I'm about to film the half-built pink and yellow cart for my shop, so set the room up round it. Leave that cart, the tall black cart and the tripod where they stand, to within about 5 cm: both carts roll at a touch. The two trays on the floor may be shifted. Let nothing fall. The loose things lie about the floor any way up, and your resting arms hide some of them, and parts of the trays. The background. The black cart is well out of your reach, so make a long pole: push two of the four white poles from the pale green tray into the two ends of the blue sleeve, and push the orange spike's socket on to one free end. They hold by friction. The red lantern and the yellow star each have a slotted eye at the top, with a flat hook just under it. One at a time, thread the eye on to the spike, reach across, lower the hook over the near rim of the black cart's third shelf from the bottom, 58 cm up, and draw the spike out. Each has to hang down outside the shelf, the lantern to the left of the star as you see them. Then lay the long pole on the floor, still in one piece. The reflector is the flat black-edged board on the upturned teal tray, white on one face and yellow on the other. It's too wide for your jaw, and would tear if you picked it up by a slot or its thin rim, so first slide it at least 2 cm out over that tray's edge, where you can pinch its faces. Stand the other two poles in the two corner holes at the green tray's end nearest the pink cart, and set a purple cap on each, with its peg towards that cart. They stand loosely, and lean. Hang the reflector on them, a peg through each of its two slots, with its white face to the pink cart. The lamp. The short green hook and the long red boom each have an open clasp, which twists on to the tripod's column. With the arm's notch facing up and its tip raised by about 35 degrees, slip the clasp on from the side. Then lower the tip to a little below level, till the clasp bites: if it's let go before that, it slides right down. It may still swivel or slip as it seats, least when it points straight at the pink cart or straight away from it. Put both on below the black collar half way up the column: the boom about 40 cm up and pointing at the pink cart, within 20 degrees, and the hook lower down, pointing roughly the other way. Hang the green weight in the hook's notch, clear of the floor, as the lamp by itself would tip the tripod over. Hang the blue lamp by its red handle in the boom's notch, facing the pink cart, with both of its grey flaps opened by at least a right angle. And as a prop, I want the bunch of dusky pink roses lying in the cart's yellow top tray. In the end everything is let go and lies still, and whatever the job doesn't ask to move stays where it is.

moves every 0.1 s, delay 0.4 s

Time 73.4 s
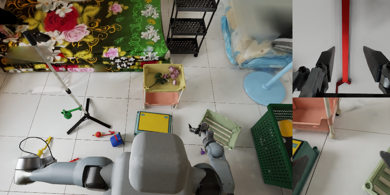C563 R600826364484556581598500520102e612759216 L331875290496600498538500407040e374721269

L499508501
L498507501
L498507501
L499507501
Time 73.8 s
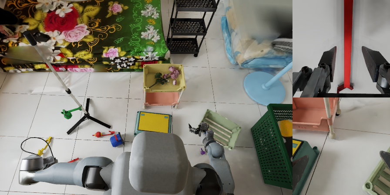C563 R600826364484556581598500520102e612759216 L330879290495600499538500407039e376726269

L499505501
L499502501500500500462
L499500500500500500462
L499499500500500500473
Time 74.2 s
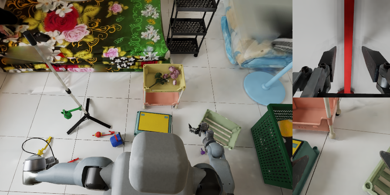C563 R600826364484556581598500520102e612759216 L330882290495600499538501407039e377730269

L499500500500500500489
L499500500500500500489
L499499500500500500489
hold
